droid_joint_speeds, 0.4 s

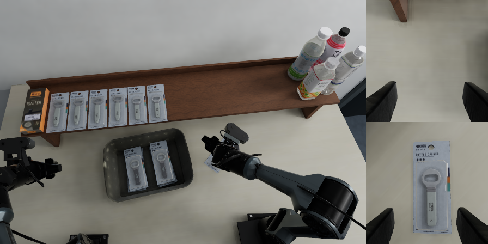R joints 42 89 -47 -33 48 110, 267 -181 107, 38 -21 -90, -70 -70 -14, 66. L joints 37 66 -48 -15 56 36, 241 393 203, 44 1 -90, 2 -100 0, 66. Camera -3 9 902, 45 -7 -89, -11 -99 2

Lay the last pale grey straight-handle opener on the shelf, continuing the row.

[-0.13, 0.20, 0.02, -0.05, -0.17, -0.03, 0.33, 0.00, 0.00, 0.00, 0.00, 0.00, 0.00, 0.33]
